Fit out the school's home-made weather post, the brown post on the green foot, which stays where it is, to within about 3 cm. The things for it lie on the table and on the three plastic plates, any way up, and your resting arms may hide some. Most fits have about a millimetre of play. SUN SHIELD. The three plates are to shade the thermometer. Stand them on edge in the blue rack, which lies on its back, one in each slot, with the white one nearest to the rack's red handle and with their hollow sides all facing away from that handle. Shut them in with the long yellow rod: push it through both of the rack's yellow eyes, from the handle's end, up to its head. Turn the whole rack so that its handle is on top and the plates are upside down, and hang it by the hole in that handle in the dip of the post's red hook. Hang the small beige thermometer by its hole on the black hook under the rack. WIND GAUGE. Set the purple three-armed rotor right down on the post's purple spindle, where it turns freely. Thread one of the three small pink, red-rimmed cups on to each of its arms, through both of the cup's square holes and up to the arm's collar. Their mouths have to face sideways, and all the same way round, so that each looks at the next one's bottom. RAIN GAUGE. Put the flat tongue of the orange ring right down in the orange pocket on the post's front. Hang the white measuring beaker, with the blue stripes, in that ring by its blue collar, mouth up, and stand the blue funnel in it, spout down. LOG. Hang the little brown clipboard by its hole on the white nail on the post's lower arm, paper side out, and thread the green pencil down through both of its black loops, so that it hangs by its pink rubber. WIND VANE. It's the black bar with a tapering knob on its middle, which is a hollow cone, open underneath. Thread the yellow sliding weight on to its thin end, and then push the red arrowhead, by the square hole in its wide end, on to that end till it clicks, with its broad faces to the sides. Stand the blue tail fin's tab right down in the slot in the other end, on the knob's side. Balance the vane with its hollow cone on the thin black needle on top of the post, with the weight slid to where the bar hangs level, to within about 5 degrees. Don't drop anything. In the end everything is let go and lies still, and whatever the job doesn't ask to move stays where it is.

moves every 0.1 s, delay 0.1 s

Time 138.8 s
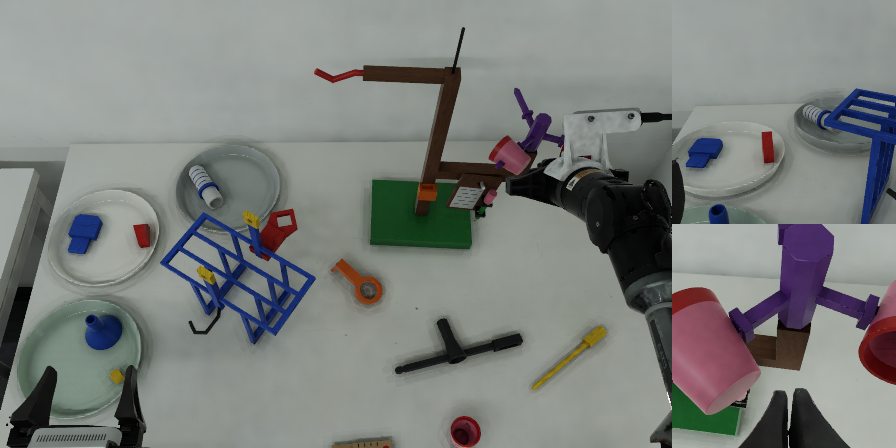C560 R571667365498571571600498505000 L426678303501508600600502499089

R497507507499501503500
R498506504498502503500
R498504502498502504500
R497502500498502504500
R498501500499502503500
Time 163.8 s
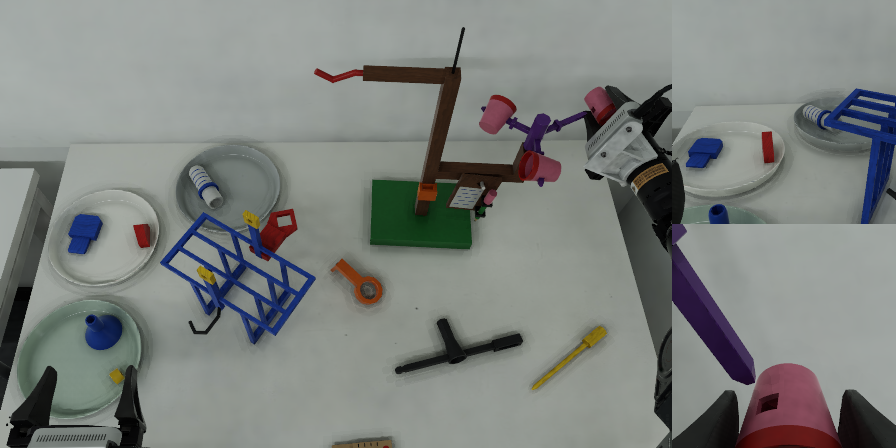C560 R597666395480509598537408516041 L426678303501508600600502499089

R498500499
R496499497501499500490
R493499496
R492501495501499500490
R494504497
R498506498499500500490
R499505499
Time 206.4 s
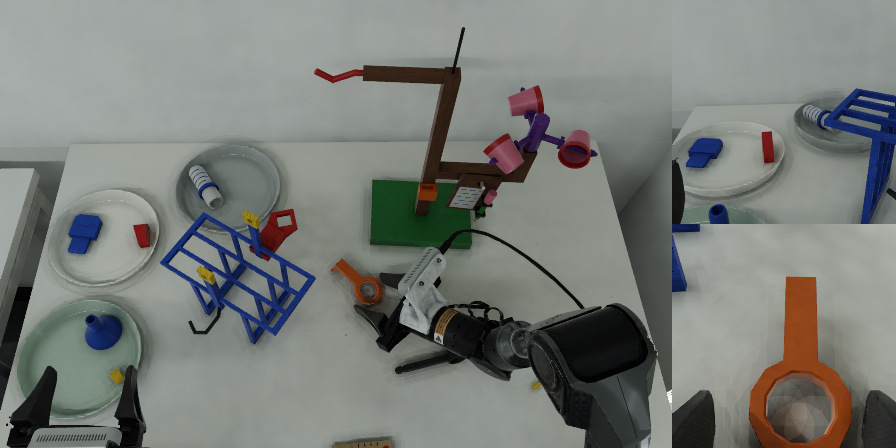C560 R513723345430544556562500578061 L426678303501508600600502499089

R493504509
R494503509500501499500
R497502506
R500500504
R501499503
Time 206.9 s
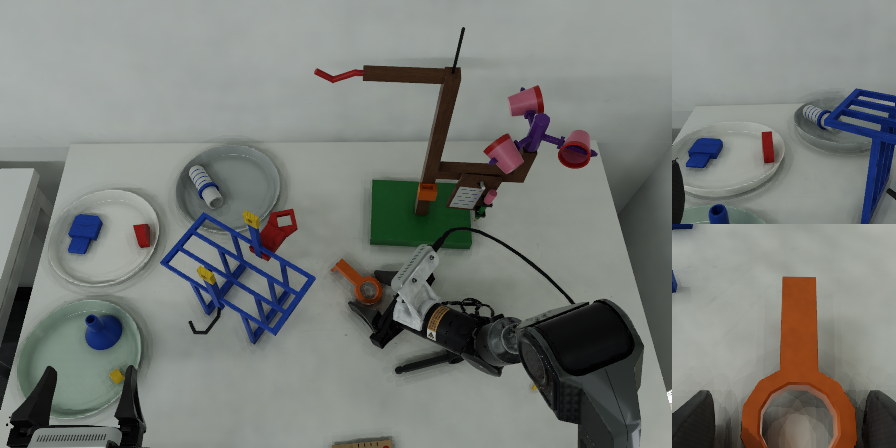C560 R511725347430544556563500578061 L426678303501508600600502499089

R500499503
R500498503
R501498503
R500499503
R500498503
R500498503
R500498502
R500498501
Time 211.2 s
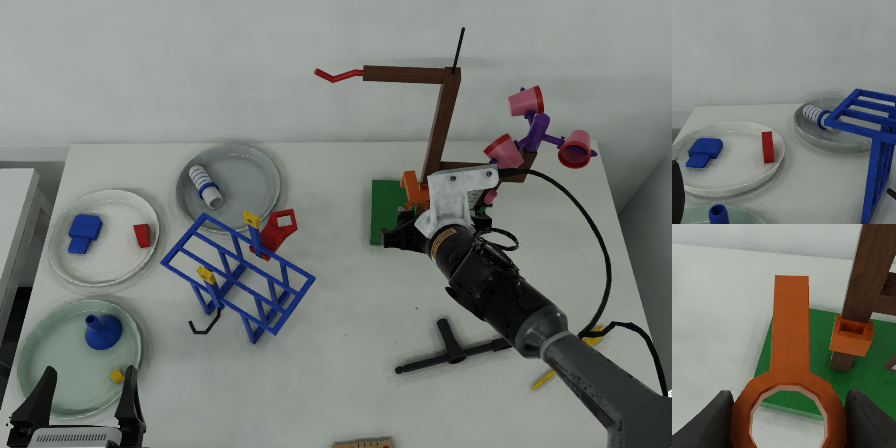C560 R530681358485565574599506514044 L426678303501508600600502499089

R518503508496511493490
R517504507497510492490
R517504507497510491490
R516505507498510491490
R515508506498507492490
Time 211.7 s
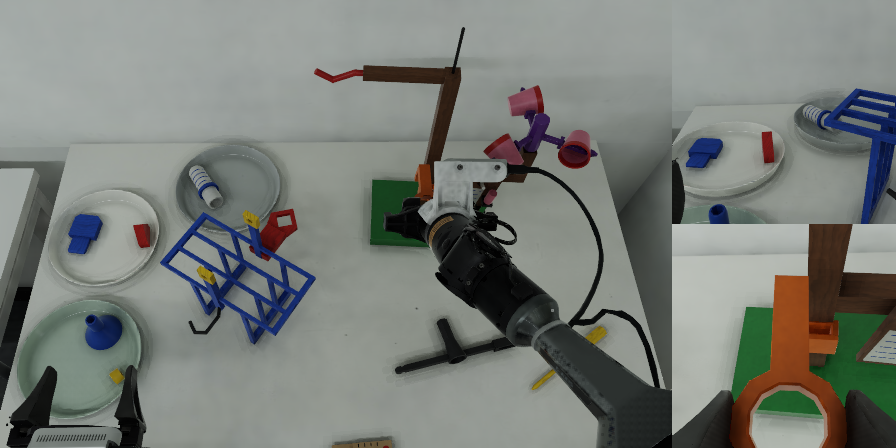C560 R533680360495568573600507501044 L426678303501508600600502499089

R513511505499505492490
R512512504499503492490
R512513504499503492490
R511515503499502492490
R511512503499502492490
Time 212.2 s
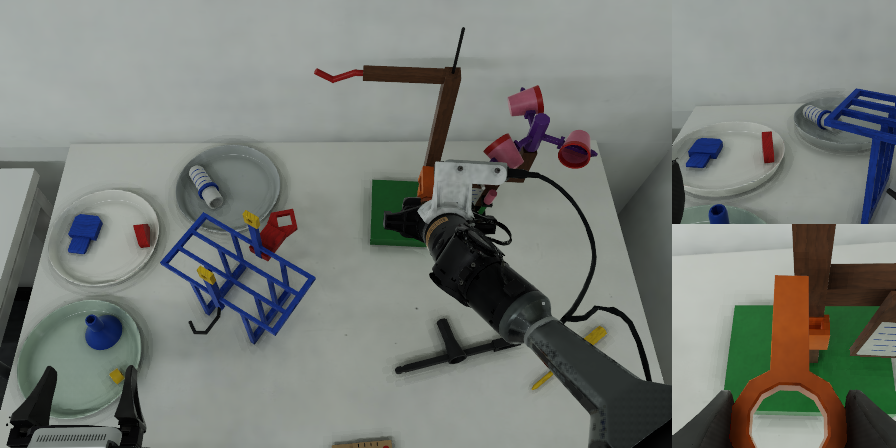C560 R533683360498569572600507496044 L426678303501508600600502499089

R511509503499501492490
R511506503499501492490
R511506503499501492490
R511506503499501492490
R511506503499501492490
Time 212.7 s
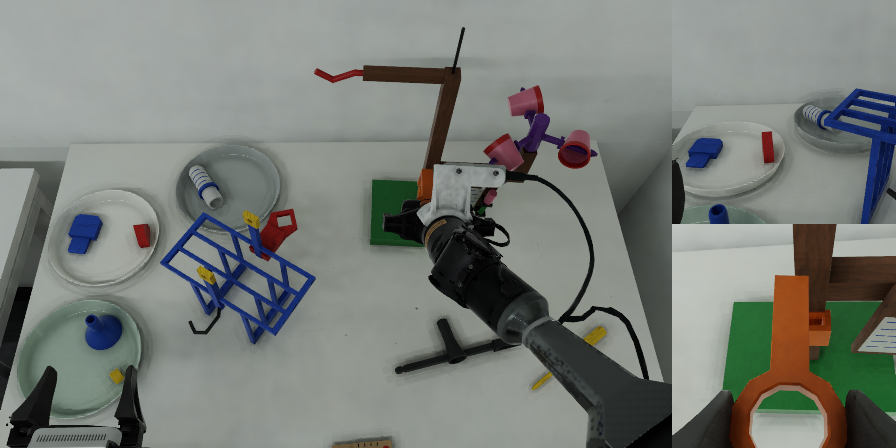C560 R533684360498569572600507496044 L426678303501508600600502499089

R511505503500501493490
R509503502500502494490
R507501501500502497490
R505501500
R502499500
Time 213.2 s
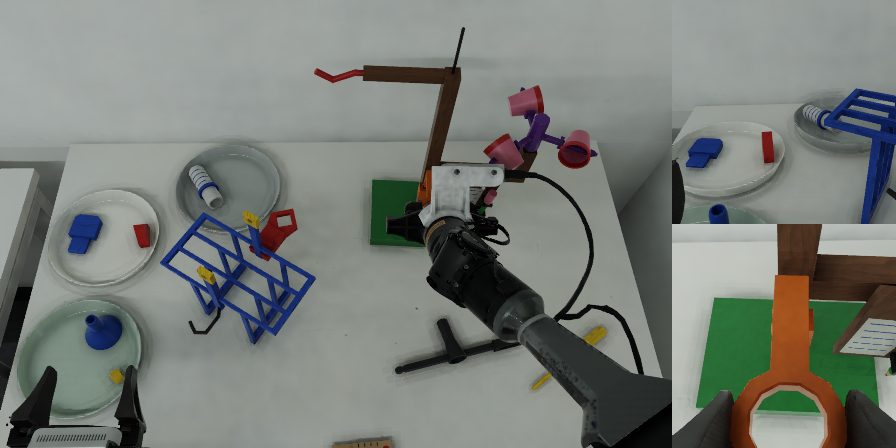C560 R536686361503570572600500496044 L426678303501508600600502499089

hold
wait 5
R500501503501500500490
R500502505
R500503508502500499490
R500505509503499499490
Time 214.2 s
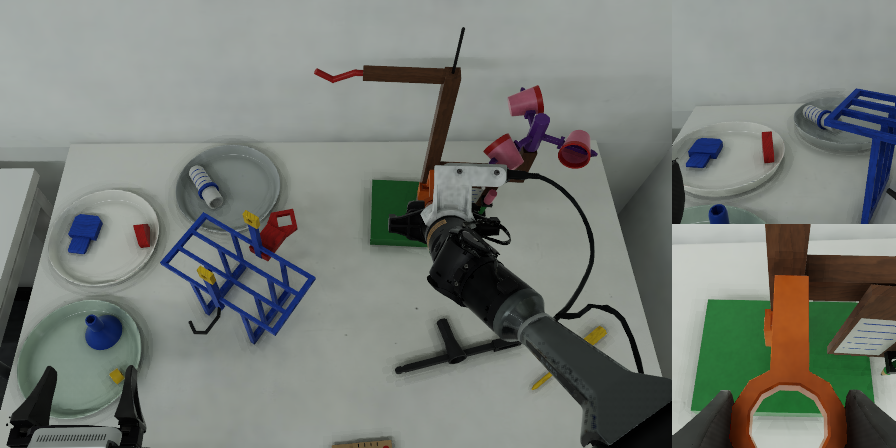C560 R537686362504570572600500494044 L426678303501508600600502499089

R499503508503498499490
R497502505
R497502502
R498503500
R498503500
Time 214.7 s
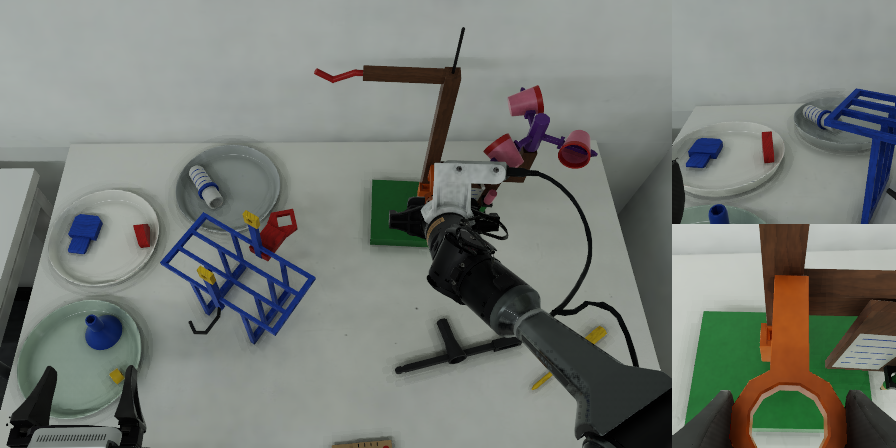C560 R537686364505568574600499494044 L426678303501508600600502499089

R498503500
R498503500
R499502499
hold
hold
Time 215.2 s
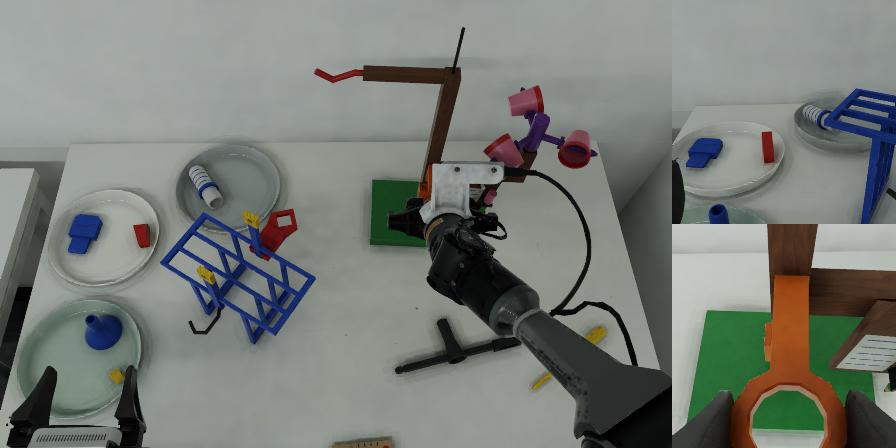C560 R537687364504567574600499496044 L426678303501508600600502499089

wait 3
R499492497500501501490
R498484494
R498488495
R498492497
R498499500501500501490
R497502501
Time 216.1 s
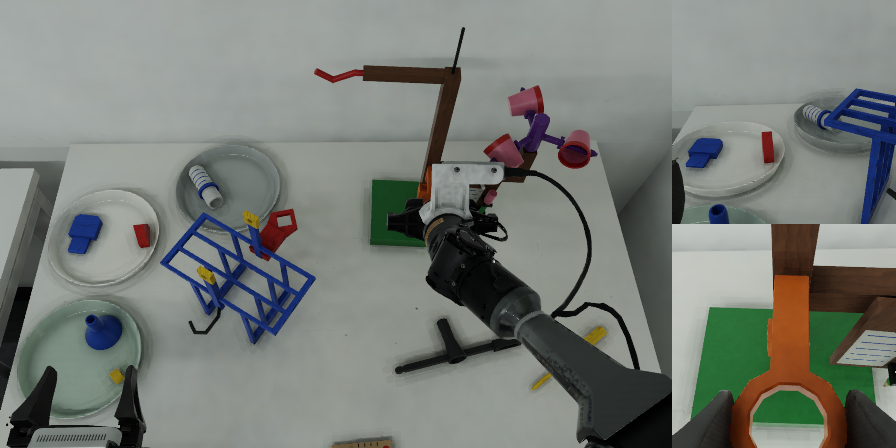C560 R536686363504568573600499495044 L426678303501508600600502499089

R497504501
R498503501
R499503501
hold
hold
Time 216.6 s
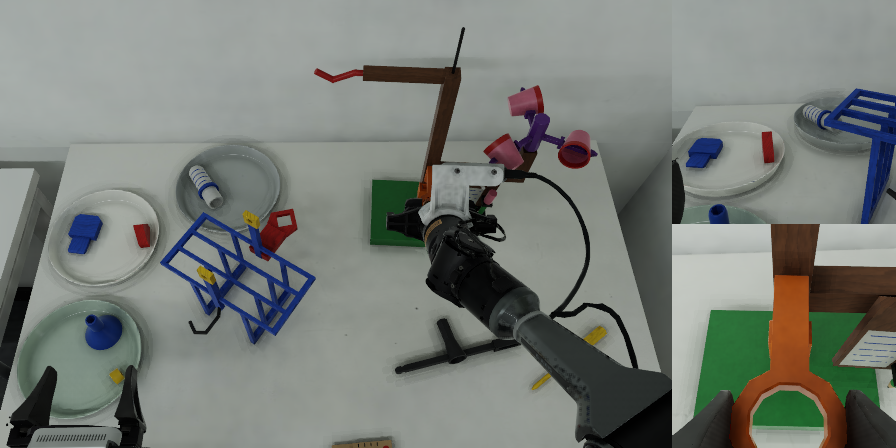C560 R536686363503567574600501495044 L426678303501508600600502499089

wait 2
R500502500
R499504500
R499505500
R499505500
R499505499
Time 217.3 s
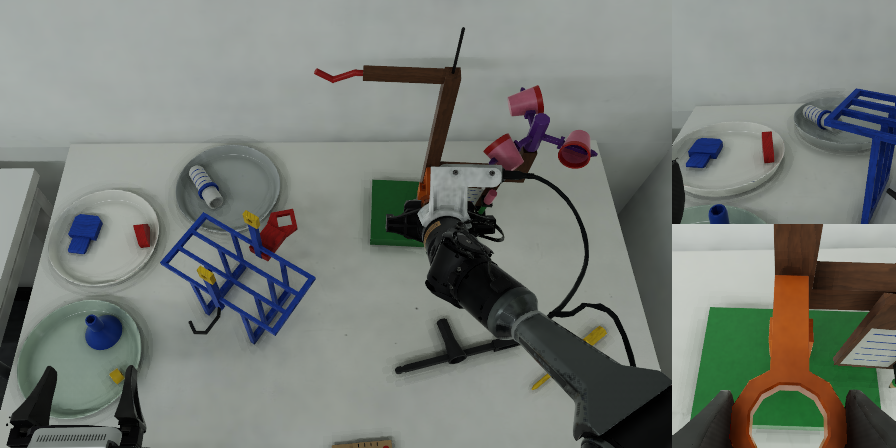C560 R536688363504567574600500496044 L426678303501508600600502499089

R499505499
R499506499
R499507500
R499508500
R499508500
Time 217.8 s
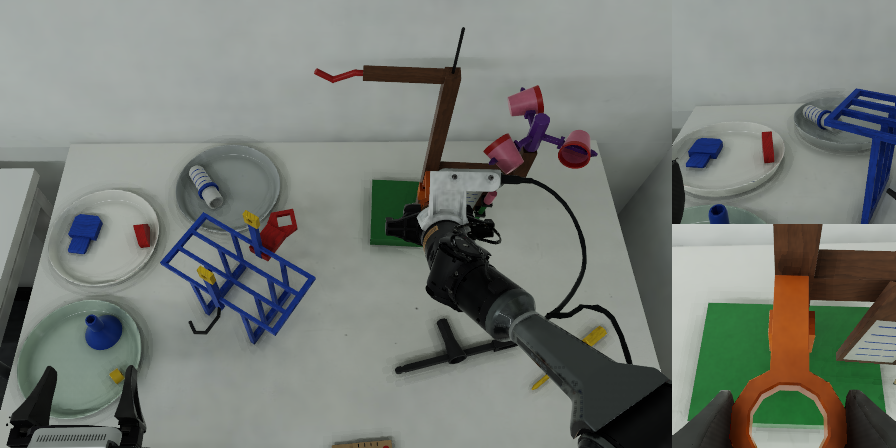C560 R536690363503567574600500496044 L426678303501508600600502499089

R500507499
R499508499
R499509499
R499509499
R500500500
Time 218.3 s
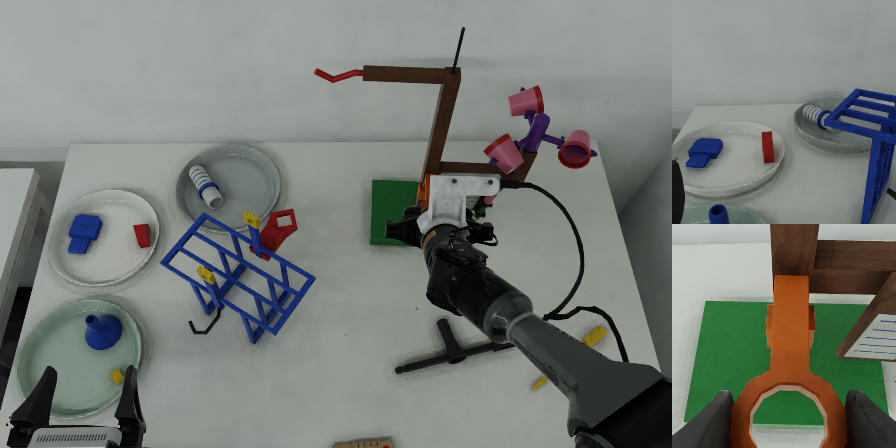C560 R536692364504566575600500495044 L426678303501508600600502499089

R500500500500500500490
hold
hold
hold
hold
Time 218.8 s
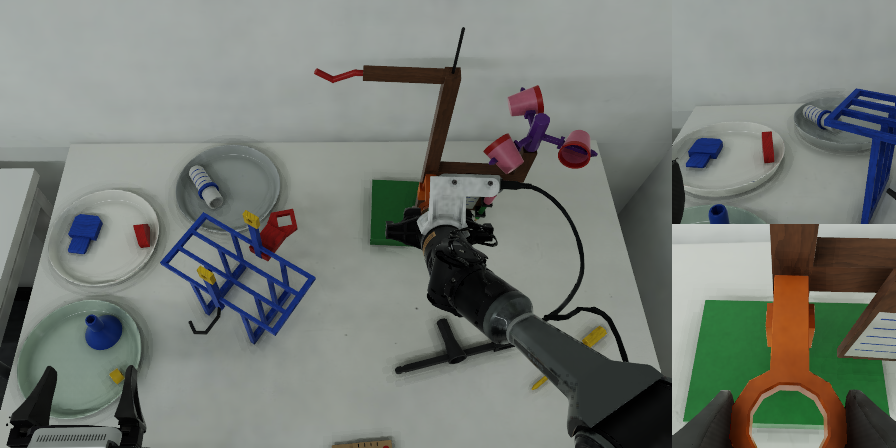C560 R536692363503566575600500495044 L426678303501508600600502499089

hold
R501502500
R502505501499501500490
R503507501
R503509501498501500490
R503510501
R504508501
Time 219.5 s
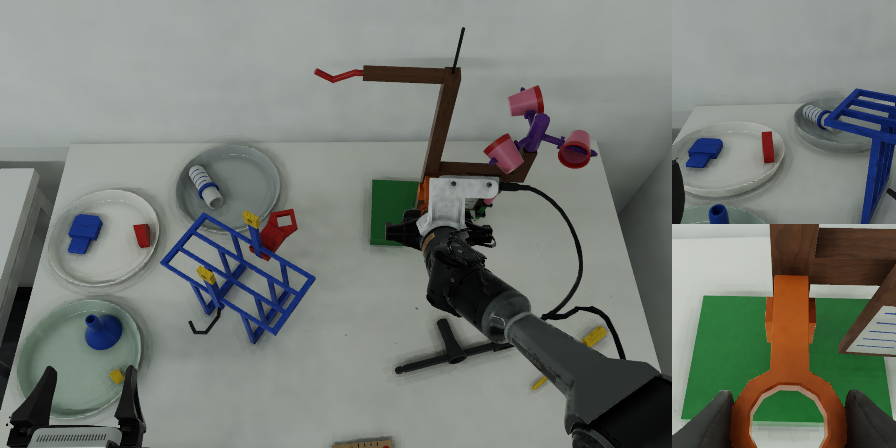C560 R536694364504567574600500495044 L426678303501508600600502499089

R503509501498501500490
R502509500
R502510500498501500490
R502509500
R502509500
R502509500
R502509500
R502509500
R502509500
R502509500
R502509500
R501510499
R499512497498500498490
R499511498
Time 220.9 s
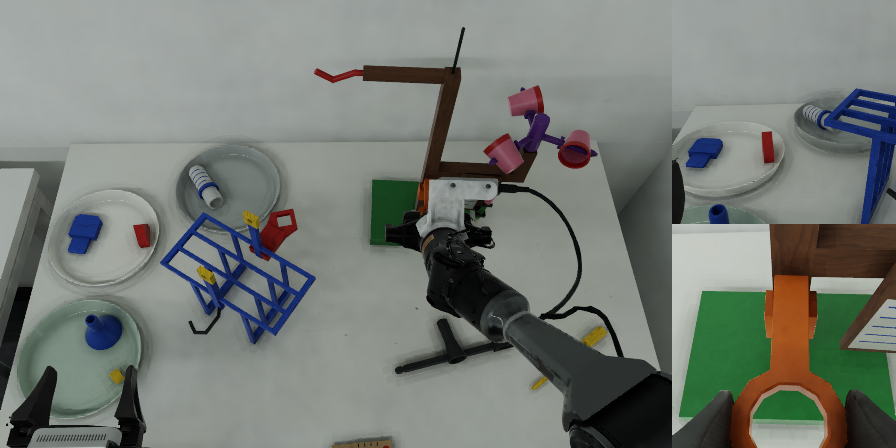C560 R536695364503568574600500495044 L426678303501508600600502499089

R500511499498500499490
R501511499
R500511499
R500511499
R500511499
R500511498
R500511499
R500511499
R500511499
R501510500498501500490
R503510501
R502510501
R502511500
R502511500
R502511500
R502511500
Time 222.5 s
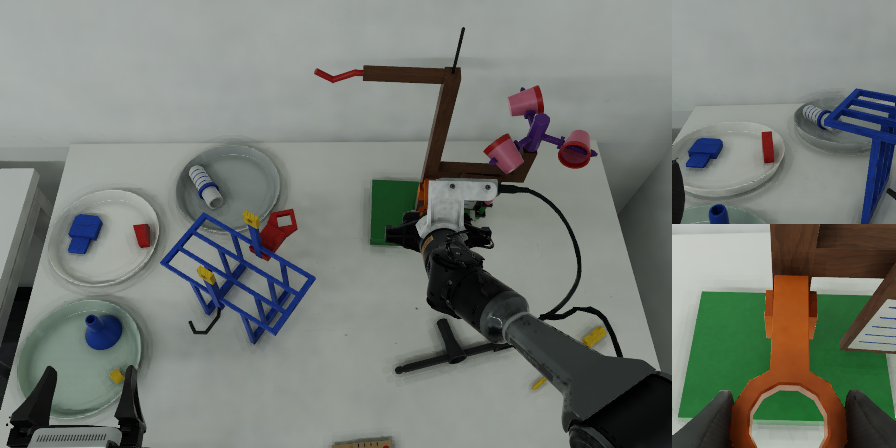C560 R536695364504567574600500495044 L426678303501508600600502499089

R502510500
R502511500
R502511500
R502511500
R502510500
R499510499
R497510498498499500490
R499510498
R500510498498500500490
R500511498
R500510498
R500510498
R500511498
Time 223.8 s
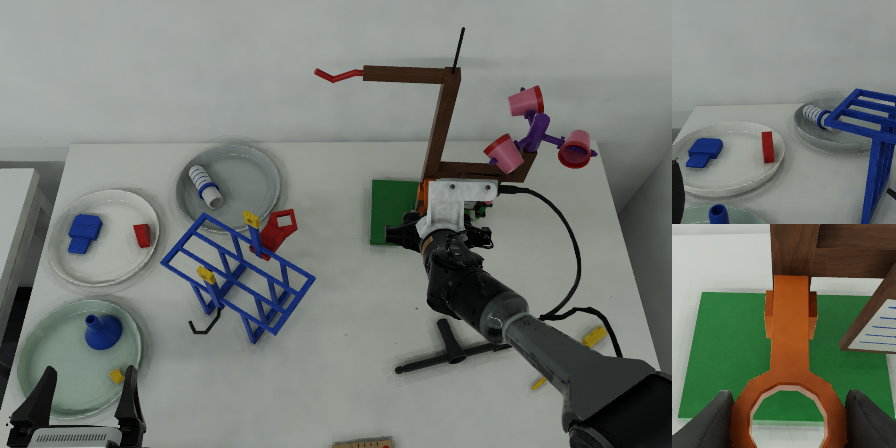C560 R536695364504567574600500495044 L426678303501508600600502499089

R500510498
R500510498
R500511499
R500510499
R501499500499501500490
R503488502500502501490
R503485502
R502483502
R502480502
R502477502
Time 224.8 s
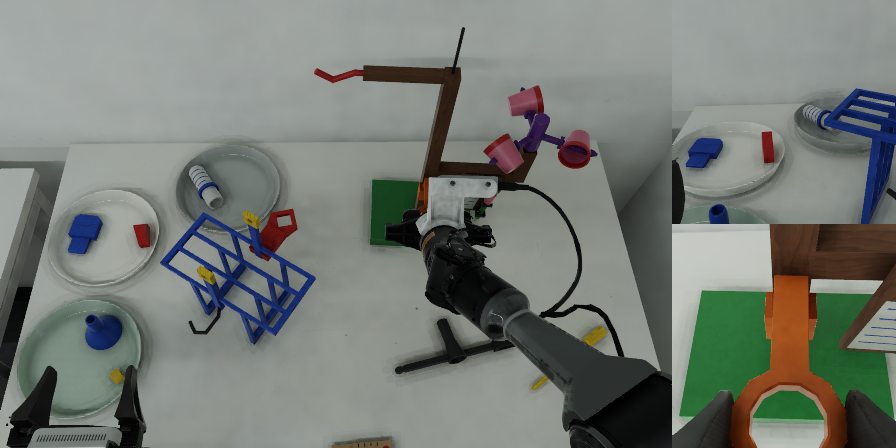C560 R536694364504569573600500495044 L426678303501508600600502499089

R502476501
R502476501
R501481501501501501490
R501485500500500500490
R502489499
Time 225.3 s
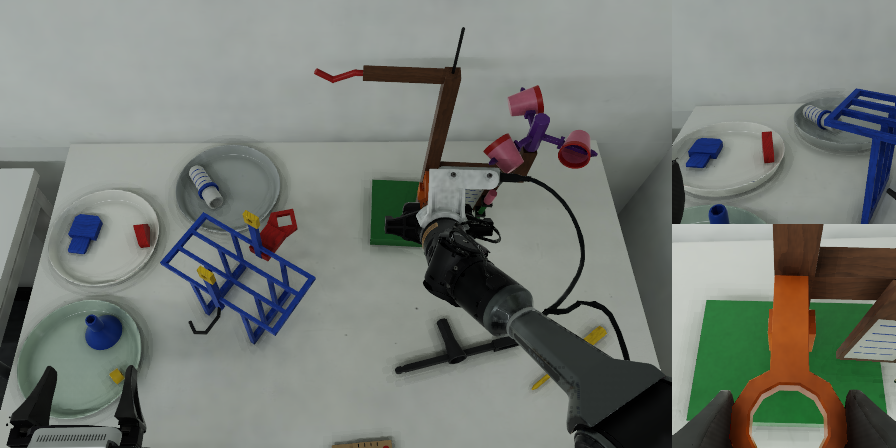C560 R536690364504569572600500495044 L426678303501508600600502499089

R503491499
R503491500
R503491500
R503491500
R503493500
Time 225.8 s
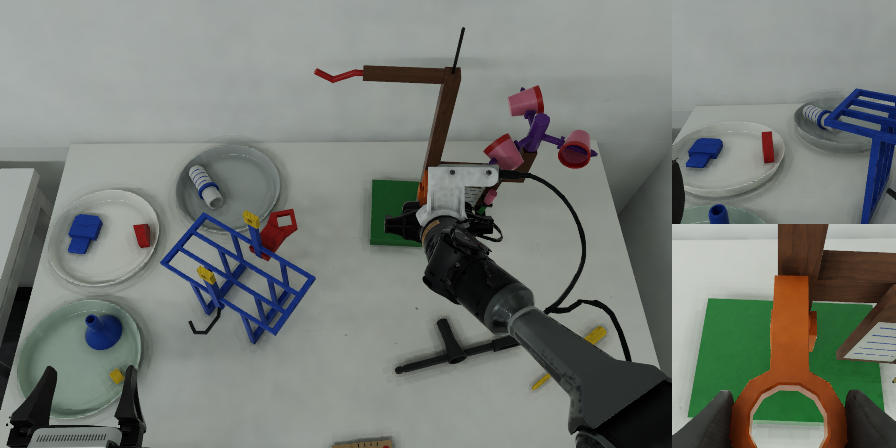C560 R536689364504569572600499496044 L426678303501508600600502499089

R502495501
R501498501
hold
hold
hold
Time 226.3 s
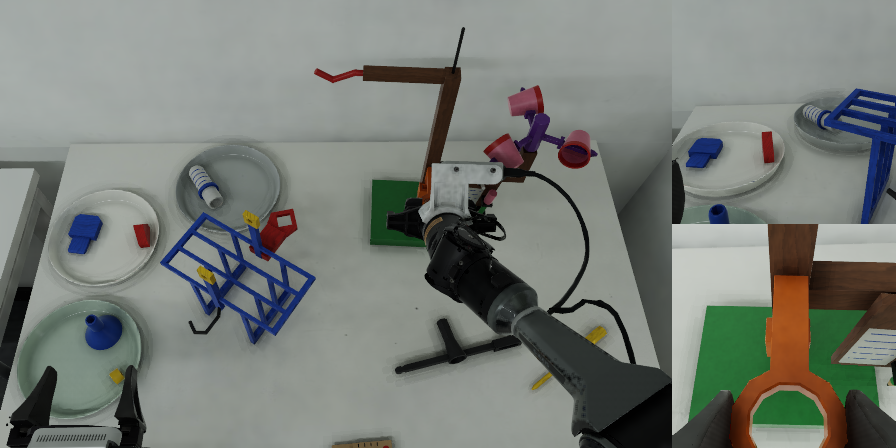C560 R536688364504569572600500495044 L426678303501508600600502499089

R497496498501500500490
R495491497502499501490
R495497497
R494504497500498500490
R495510498
R495513498
R495512498
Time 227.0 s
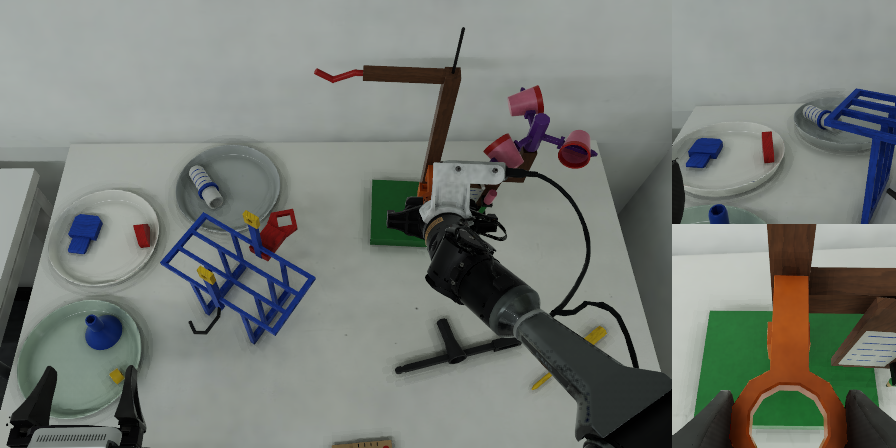C560 R536686363504568573600501494044 L426678303501508600600502499089

R496507499
R498502500500499500490
R498502500
R498502500
R498502500
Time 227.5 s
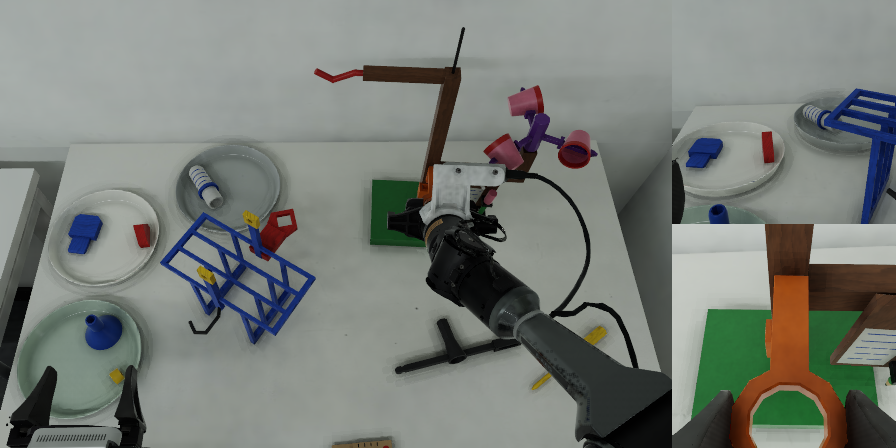C560 R536687363504568573600501494044 L426678303501508600600502499089

R498502500
R498503500
R498503500
R498502500
R498502500
R498502500
R498502500
R499502500
R499502500
R499502500
R500502500
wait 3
R500502499
R500504499
R500505500
R499506500
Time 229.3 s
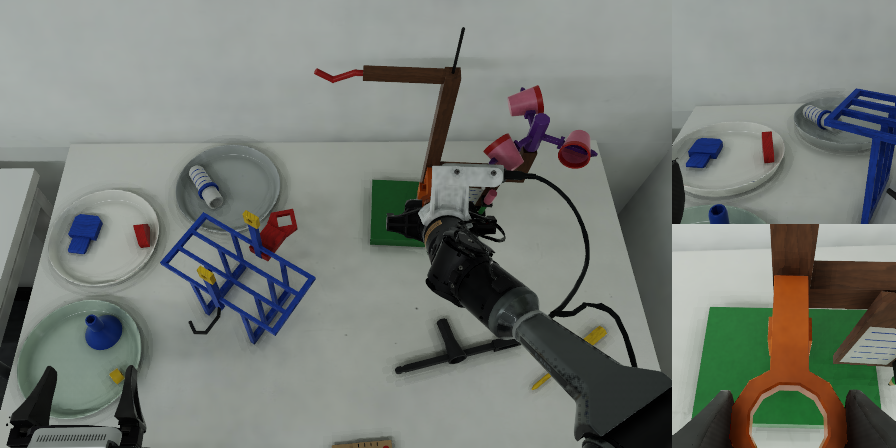C560 R536688363503568573600501495044 L426678303501508600600502499089

R499506500
R499506500
R500506500
R500507499
R500508499
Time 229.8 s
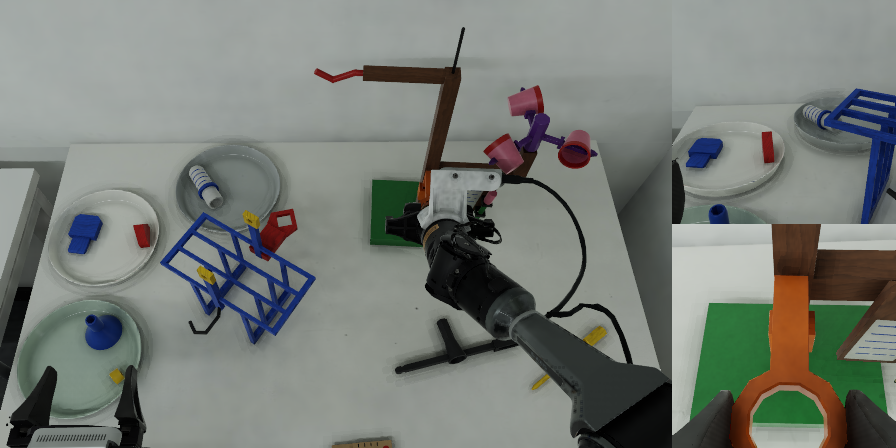C560 R536690363503568573600501495044 L426678303501508600600502499089

R500509499
R500508500
R500508499
R499508499
R499507499
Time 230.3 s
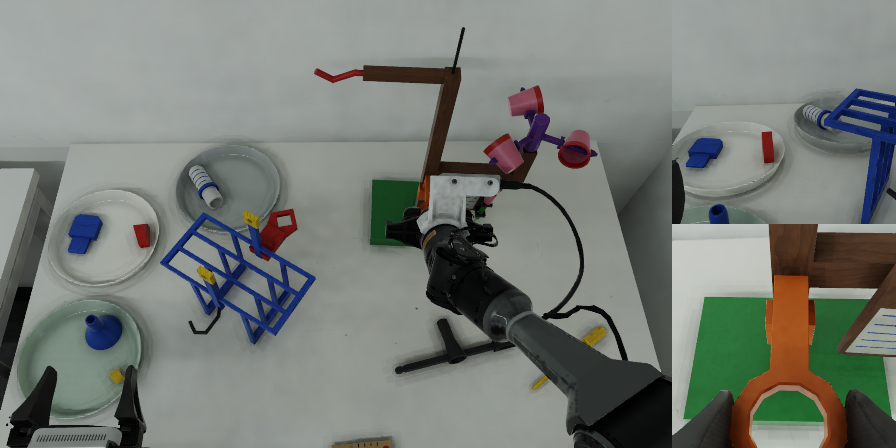C560 R536693363503568574600501495044 L426678303501508600600502499089

R500509499
R500509499
R500508499
R500509499
R499511499
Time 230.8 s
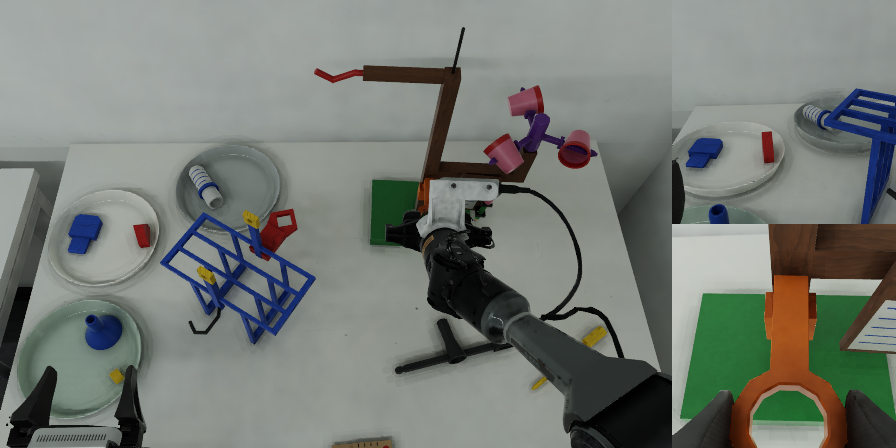C560 R536695364503567574600501495044 L426678303501508600600502499089

R500500500500500500490
R500500500
hold
hold
R502502502
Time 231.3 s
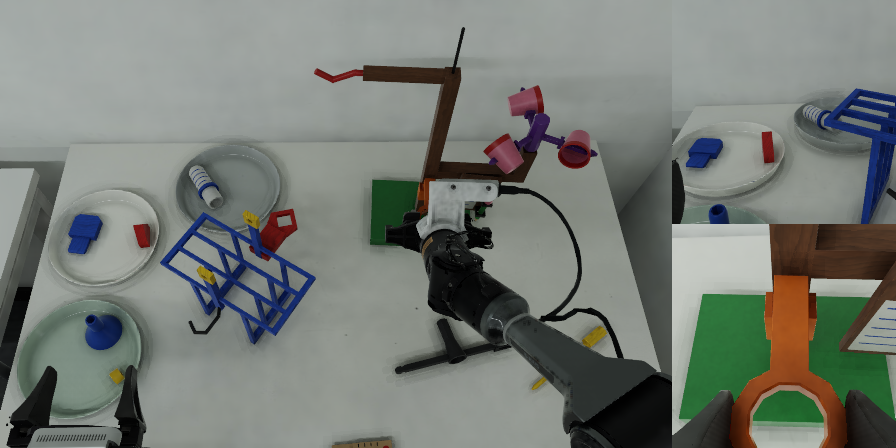C560 R536695364503566575600501495044 L426678303501508600600502499089

R504503504499502501490
R505503504
R504506503498502500490
R504509503497501500490
R503510502497501500490
R502512500497501499490
R502511500
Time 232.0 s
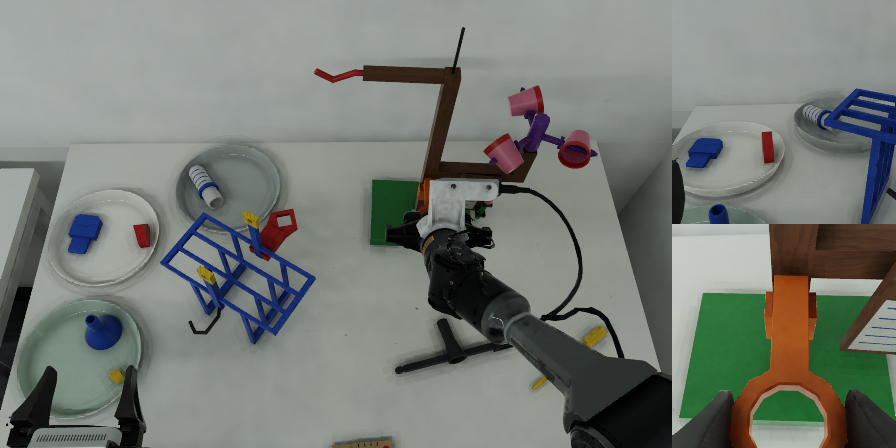C560 R536695364503567574600501495044 L426678303501508600600502499089

R502511501
R502511501
R502511501
R502511501
R502511501
R502511500
R502511501
R502513499497501499490
R501515496497501498490
R501516495496501497490
R500515497497500498490
R501513499497501499490
R501513499497501499490
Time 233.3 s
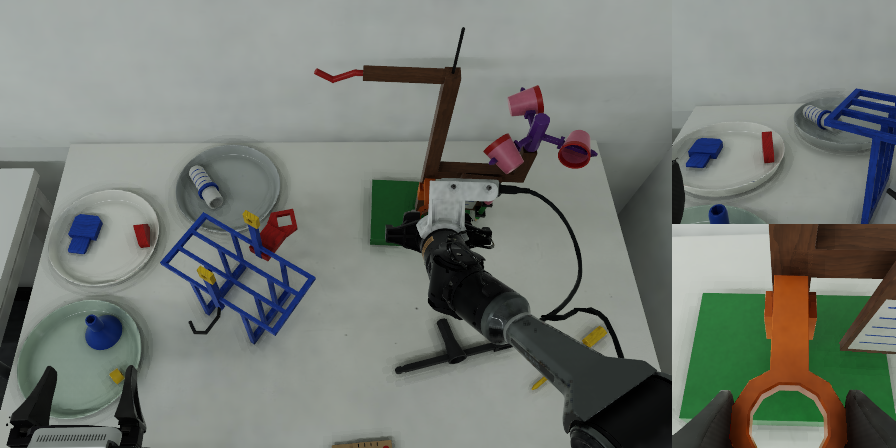C560 R536695364503567574600501495044 L426678303501508600600502499089

R500513499497500499490
R500513499497500499490
R500513498497500499490
R500513498497500499490
R500513498497500499490
R500513498497500499490
R500513498497500499490
R501513500497500499490
R503512501
R502512500497500499490
R502513500497501499490
R502513500497501499490
R502512500497501499490
R502512500497501499490
R502512500497501499490
R502513500497501499490
R502513500497501499490
R502512500497501499490
R502512500497501499490
R500501500498501500490
R497490500500501500490
R496487500
R496485499
R497482499500500500490
R496480499
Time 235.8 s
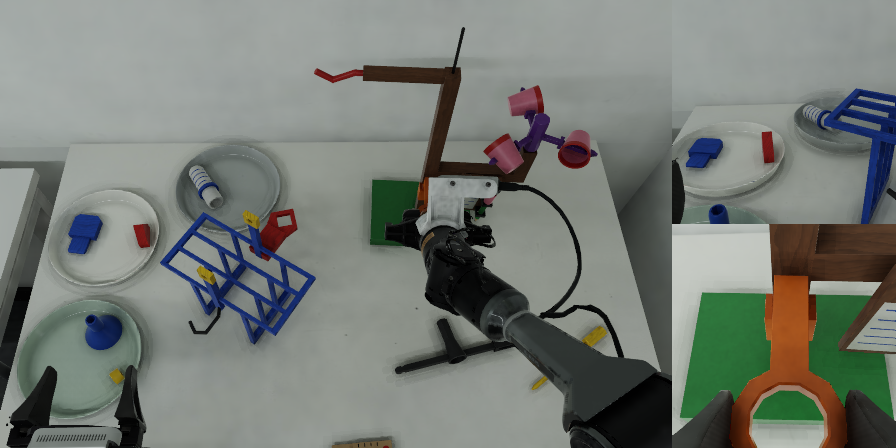C560 R536694364504568573600500494044 L426678303501508600600502499089

R499479500
R501478501501501501490
R501481501
R501485501500500501490
R501488500
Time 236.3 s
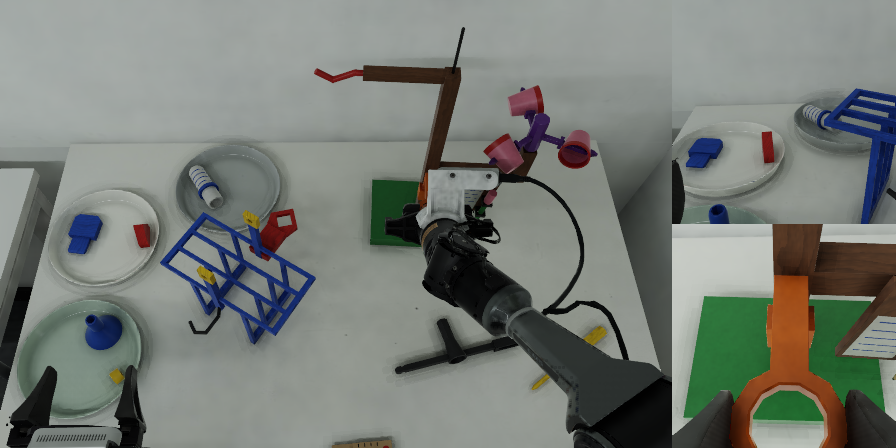C560 R536691364504569572600499495044 L426678303501508600600502499089

R501490500
R501490500
R501491500
R501491500
R501492500
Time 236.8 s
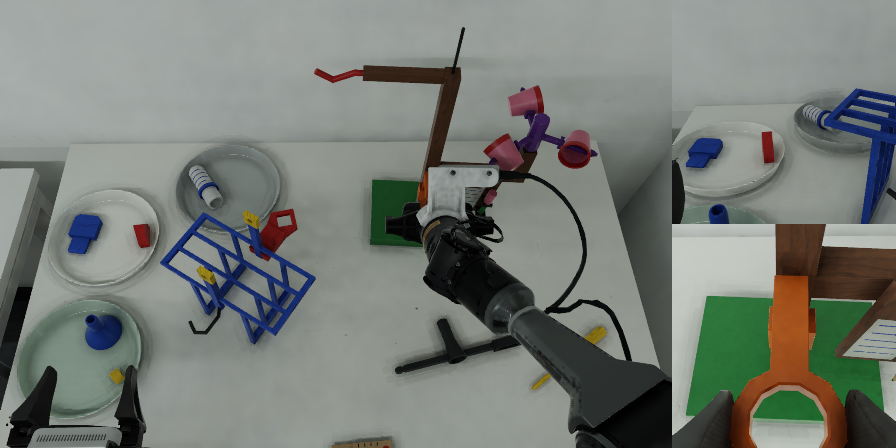C560 R536690364504570572600499496044 L426678303501508600600502499089

R501495500
R502498500
hold
hold
hold
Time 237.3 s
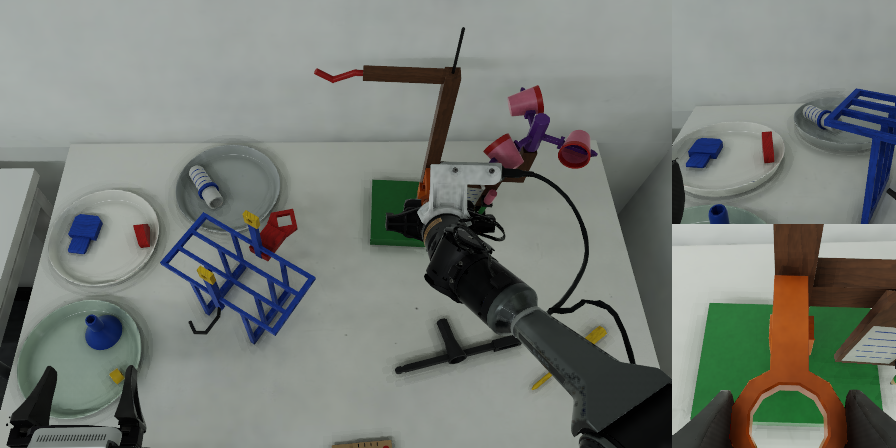C560 R536688364503569572600500495044 L426678303501508600600502499089

R499495500502500500490
R498490500503500499490
R497496500
R497504500
R497509500500499499490
R497513499
R496513498498497499490
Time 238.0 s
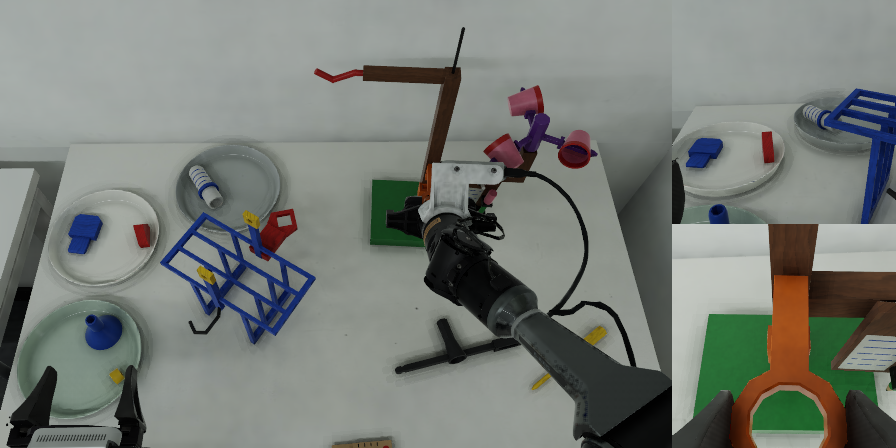C560 R536686364505567574600500494044 L426678303501508600600502499089

R498508499499498499490
R500503501500499500490
R500502501
R500503500
R499503500
R499503500
R499503500
R499503500
R499503500
R500503500
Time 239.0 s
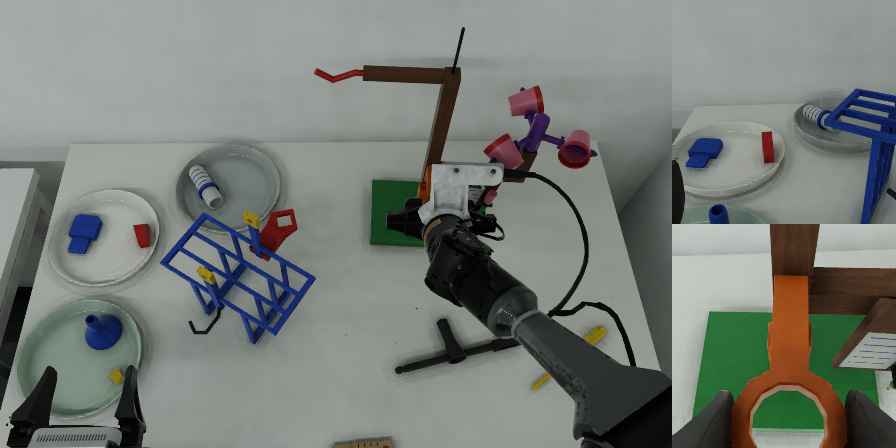C560 R536687364504567574600500494044 L426678303501508600600502499089

R500503500
R500502500
hold
hold
R500503500
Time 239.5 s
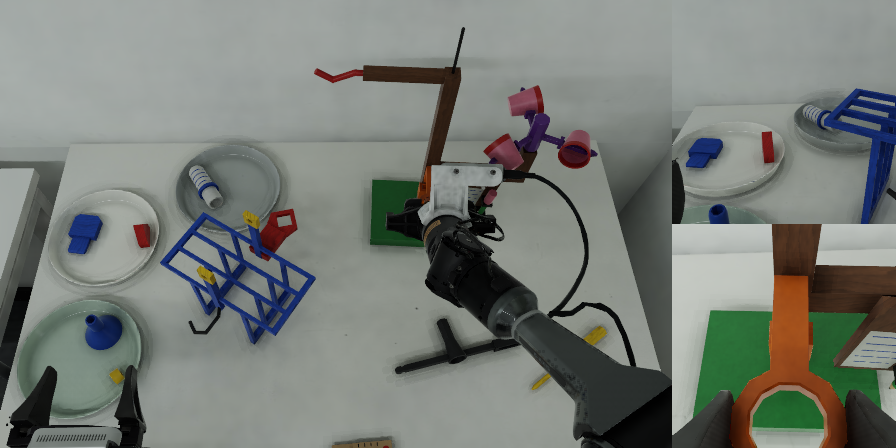C560 R536687364504567574600500495044 L426678303501508600600502499089

R500504500
R499506500
R499507500
R499508500
R499508500
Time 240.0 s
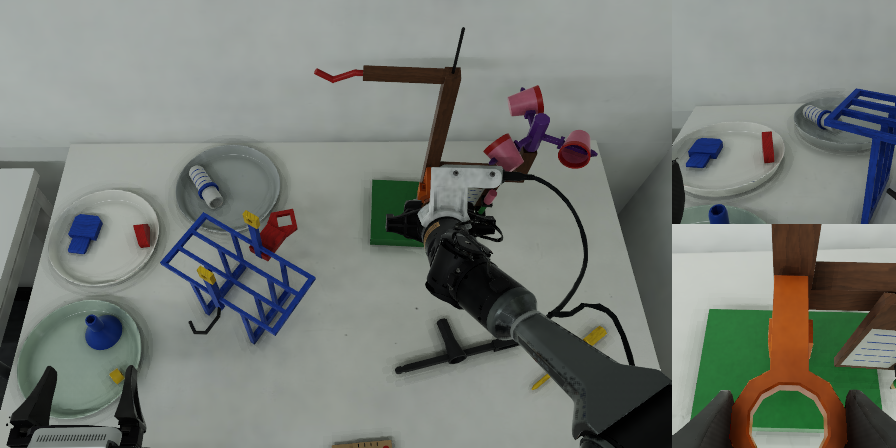C560 R536688364504567574600500495044 L426678303501508600600502499089

R499508500
R500509500
R500510500
R500511500
R500509500
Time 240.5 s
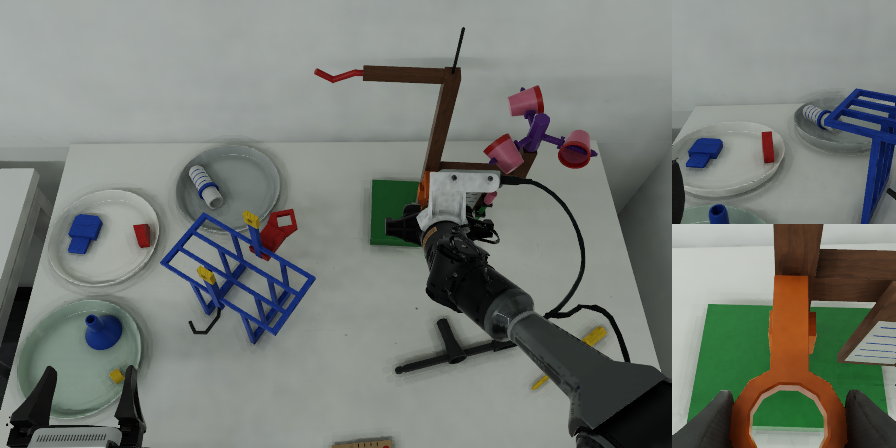C560 R536691364503567575600500495044 L426678303501508600600502499089

R500500500500500500490
hold
hold
hold
R502502501497501501490
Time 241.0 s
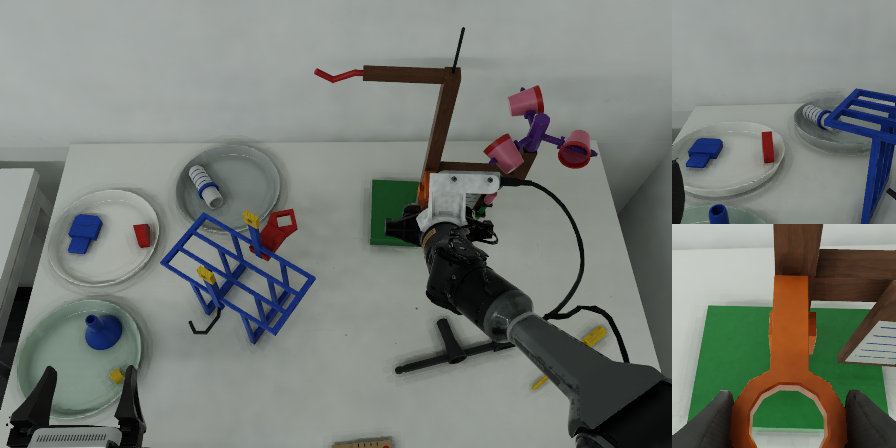C560 R536691364503566575600500495044 L426678303501508600600502499089

R504503502495503501490
R503506501496502501490
R502509500497501500490
R502513499
R501515499
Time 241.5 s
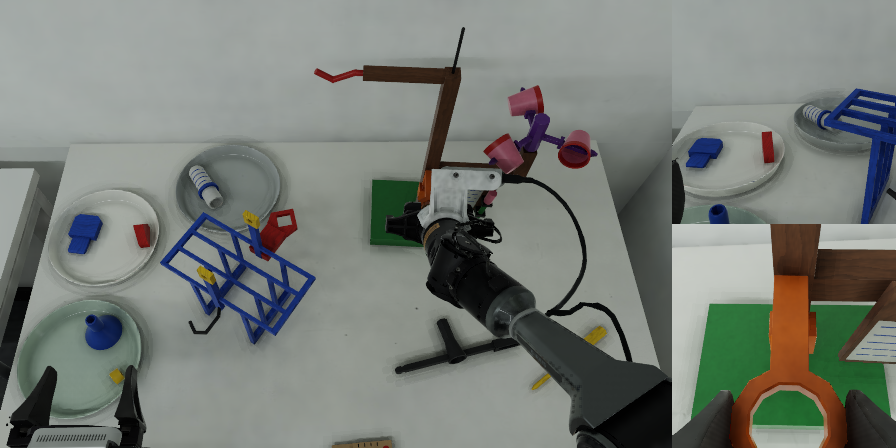C560 R536690364503568573600502495044 L426678303501508600600502499089

R501518499
R501520499
R501521499497500499490
R500500500500500500490
hold
